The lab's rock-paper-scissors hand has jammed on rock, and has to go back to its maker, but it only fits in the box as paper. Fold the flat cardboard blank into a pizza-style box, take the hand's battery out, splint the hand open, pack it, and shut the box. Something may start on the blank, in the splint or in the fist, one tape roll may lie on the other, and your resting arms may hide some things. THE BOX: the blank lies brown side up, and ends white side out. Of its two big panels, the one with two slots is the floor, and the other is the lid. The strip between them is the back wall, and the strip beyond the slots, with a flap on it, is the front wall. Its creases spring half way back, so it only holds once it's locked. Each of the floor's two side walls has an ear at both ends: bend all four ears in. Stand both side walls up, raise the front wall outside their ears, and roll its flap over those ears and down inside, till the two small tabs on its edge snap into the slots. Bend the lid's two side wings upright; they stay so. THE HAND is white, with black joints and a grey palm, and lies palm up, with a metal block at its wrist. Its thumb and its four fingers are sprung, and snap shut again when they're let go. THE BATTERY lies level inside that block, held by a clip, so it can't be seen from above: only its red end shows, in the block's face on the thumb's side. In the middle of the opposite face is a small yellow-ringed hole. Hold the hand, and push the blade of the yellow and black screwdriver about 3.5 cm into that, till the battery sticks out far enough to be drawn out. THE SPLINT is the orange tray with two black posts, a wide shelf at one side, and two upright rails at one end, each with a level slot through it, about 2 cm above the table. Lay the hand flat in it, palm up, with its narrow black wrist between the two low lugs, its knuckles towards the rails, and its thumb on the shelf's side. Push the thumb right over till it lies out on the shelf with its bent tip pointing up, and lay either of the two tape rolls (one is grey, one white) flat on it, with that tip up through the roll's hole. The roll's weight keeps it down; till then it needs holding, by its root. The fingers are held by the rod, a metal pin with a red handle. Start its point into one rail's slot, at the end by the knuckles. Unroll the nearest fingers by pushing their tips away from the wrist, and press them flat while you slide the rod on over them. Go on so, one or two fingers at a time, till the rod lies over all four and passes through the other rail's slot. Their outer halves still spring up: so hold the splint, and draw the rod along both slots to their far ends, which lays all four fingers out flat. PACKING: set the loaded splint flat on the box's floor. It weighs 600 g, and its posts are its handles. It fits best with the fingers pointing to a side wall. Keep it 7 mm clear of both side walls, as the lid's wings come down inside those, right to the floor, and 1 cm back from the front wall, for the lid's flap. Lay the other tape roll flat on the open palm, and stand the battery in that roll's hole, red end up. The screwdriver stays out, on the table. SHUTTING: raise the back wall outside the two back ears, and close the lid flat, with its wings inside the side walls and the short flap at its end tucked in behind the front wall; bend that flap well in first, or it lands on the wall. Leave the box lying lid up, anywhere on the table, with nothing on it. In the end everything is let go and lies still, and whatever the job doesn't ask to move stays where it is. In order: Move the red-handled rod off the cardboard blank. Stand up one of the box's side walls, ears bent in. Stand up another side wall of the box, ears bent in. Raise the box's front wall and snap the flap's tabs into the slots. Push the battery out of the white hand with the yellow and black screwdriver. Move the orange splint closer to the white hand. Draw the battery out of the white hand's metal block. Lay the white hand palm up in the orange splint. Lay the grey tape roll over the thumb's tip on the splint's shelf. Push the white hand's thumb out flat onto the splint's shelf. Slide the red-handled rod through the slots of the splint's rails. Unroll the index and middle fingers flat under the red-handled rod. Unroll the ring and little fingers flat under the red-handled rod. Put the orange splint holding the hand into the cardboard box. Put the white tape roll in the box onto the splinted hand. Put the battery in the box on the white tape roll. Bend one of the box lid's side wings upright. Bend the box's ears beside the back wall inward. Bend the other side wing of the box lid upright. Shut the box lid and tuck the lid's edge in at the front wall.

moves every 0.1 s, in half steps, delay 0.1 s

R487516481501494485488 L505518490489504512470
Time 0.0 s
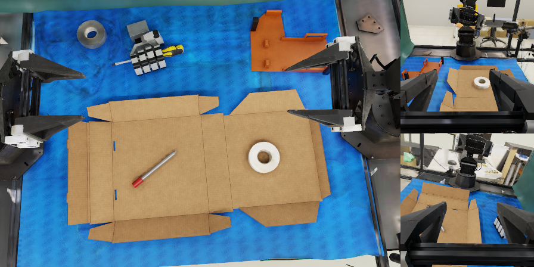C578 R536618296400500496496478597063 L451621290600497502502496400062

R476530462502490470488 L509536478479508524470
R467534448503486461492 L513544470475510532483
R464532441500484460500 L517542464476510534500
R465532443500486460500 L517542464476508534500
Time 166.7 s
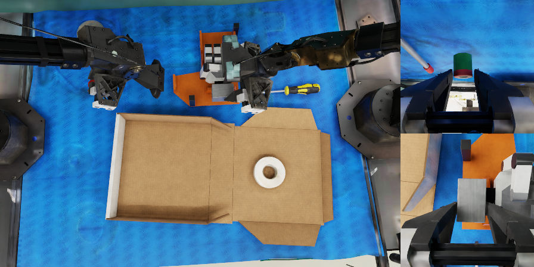C578 R511678316445583499493497600034 L432680318438579497505500400022

R499504498
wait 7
R499504498 L498510501501500502490
R499508498 L498520501499498503490
R497510499 L496526501
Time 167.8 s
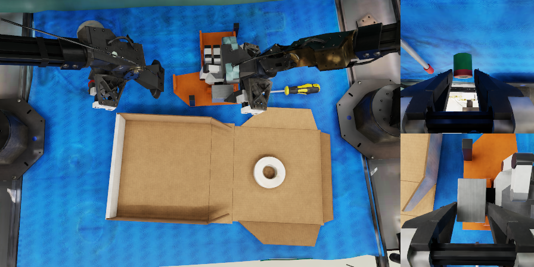C578 R511678315445583499492497600034 L432681318438579498504500400022

R499512498498500501490 L496524499
R502516499 L496520499
R504520499 L496516501
R503518501 L498512501
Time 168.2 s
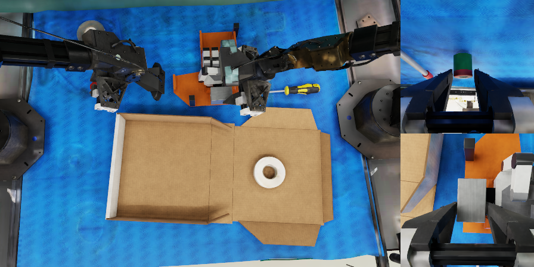C578 R511681315444583498491496600034 L432684318438578497504500400022

R503516501 L496510501
R503518501 L496506499
R503512501 L496504501
R503512501 L496504501
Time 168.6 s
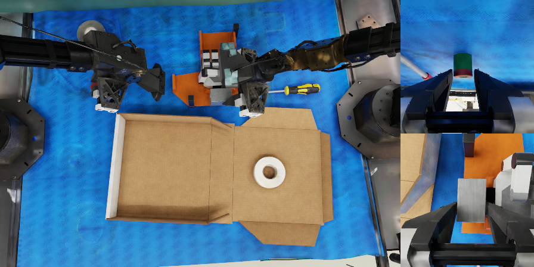C578 R511683315444583498491497600034 L432685318438578497504500400022

R503512501 L496504501
R504508501 L496504499
R504504501 L496504499
R504504501 L498504501
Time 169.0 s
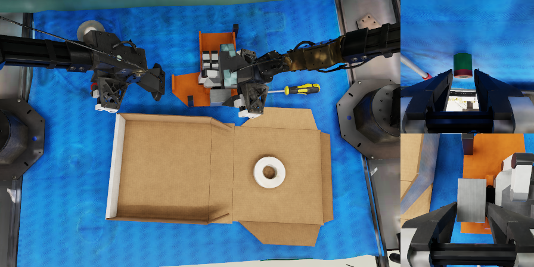C578 R511685315444583498492497600034 L432685318438578497504500400022

R504502501 L498504501
R504502501 L496504499
L496504499
L498504501
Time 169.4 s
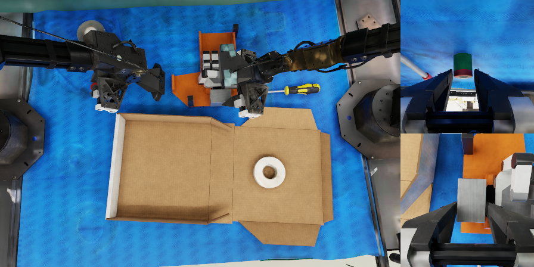C578 R511685315444583498492497600034 L432685318438578497504500400022

L498504501
L496504499
L496504499
L498504501
L498504501
L496504499
L496504499
L498504501
L498504501
L496504499
L496504499
L498504501
L498504501
L496504499
L496504499
L498504501
L498504501
L496504499
L496504499
L498504501
R500500500500500500514 L498504501499498503514
R500500500500500500511 L498504501499498503514
R498498501500500500509 L498504501499498503512
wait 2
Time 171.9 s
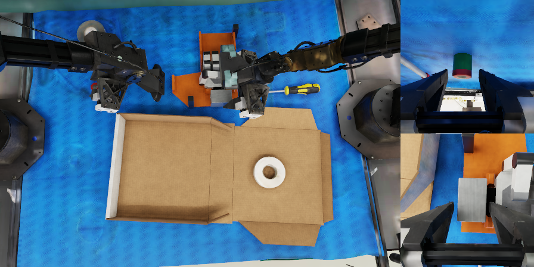C578 R511685315445583498491497600044 L432685318437578497504500400035

hold
hold
hold
hold
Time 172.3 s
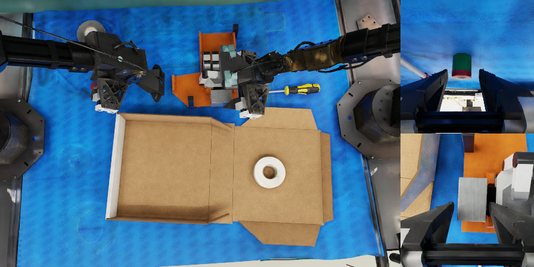C578 R511685315445584498491497600044 L432685318437577497505499400035

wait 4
R507484502 L500476500
R518470502 L497452499
R524464506500502500500 L499438504500500494500
R529470509501504497500 L501436508499500490500
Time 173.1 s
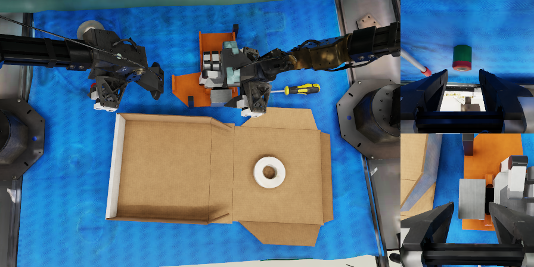C578 R512681315444583498492498600044 L432681318436577496506500400035

R522480515501510496463 L500446519494498483500
R518486521502514495463 L499456526492496477500
R512494528502520493476 L497472539491494469500
R505494532502524493495 L495480546491492463500
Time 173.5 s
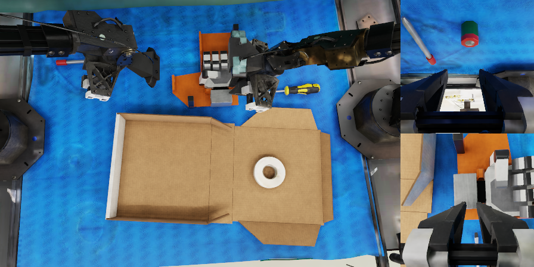C578 R515676318445584502501498600008 L431673321443582491508495400035

R498492535504524494500 L493488551494494460500
R494488536505524496500 L491492552496494459500
R494488536505524496500 L490494550499496460500
R494488536505524496500 L491496552501498461500
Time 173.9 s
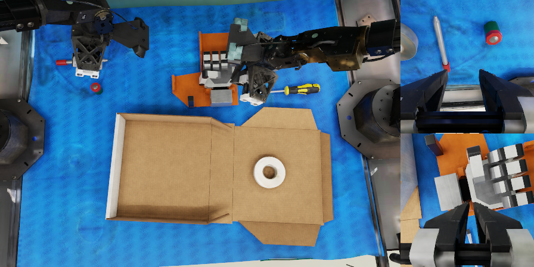C578 R516675324450586511519498598004 L430671331465592486510489401035

R494494525503514497500 L493494551504500463500
R496498512 L492496550506500464500
R498504505 L493494551509502465500
R497504503 L493494551511502466500
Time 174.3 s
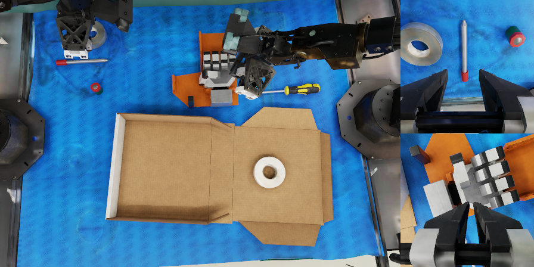C578 R516674328452586516527497596004 L428671341486598488509489401035

R497504503 L495508544511502473500
R499504503 L496520536510502480500
R499504503 L499518520506502487500
R497504503 L500522506504502492500
